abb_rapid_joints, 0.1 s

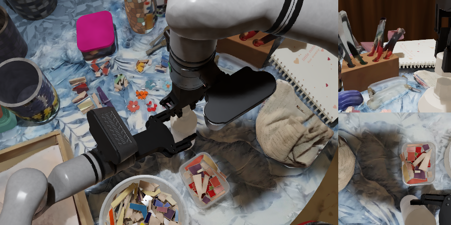R joints 82 96 -115 -66 -107 -103 50, 352 -51 205, 0 0 -100, -19 98 0, 21. L joints -28 -107 120 59 64 47 -82, 349 -48 100, 18 -89 -42, -98 -20 0, 52. Camera 147 58 797, 32 -13 -94, -36 -93 0
T_ROB_R: MoveAbsJ [82.0,96.5,-115.1,-66.2,-107.1,-102.9,49.8], vmax, fine, tool0;
T_ROB_R: g_MoveTo 21.5;
T_ROB_L: MoveAbsJ [-28.0,-107.1,120.3,59.3,64.3,46.7,-82.0], vmax, fine, tool0;
T_ROB_L: g_MoveTo 52.0;

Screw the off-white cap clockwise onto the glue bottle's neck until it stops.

T_ROB_R: MoveAbsJ [81.7,96.7,-115.3,-66.5,-107.4,-102.7,49.9], vmax, fine, tool0;
T_ROB_R: g_MoveTo 0.0;
T_ROB_L: g_MoveTo 42.1;
